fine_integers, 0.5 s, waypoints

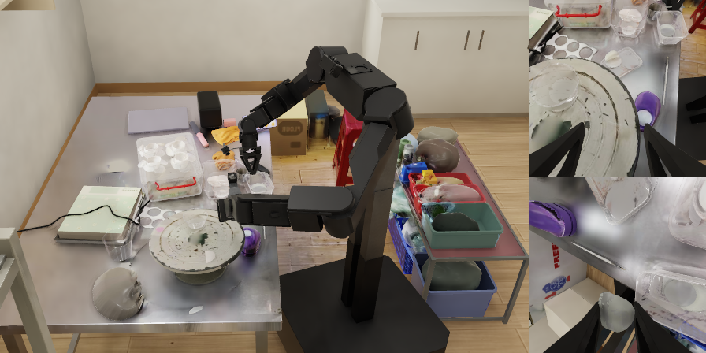R 287 -199 134, 7 53 -85, -8 -84 -53, 32. L 457 99 211, -4 -73 -69, -100 9 -4, 59. Camera 835 1418 1278, -29 -77 -56, -94 35 0
28693,-19887,13355,-25800,1297,-605,3186,45671,9890,21107,16440,-18316,7475,5855

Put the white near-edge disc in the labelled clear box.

25086,-23886,6855,-30958,1206,-855,2719,51846,15073,19107,18985,-21911,3316,5915
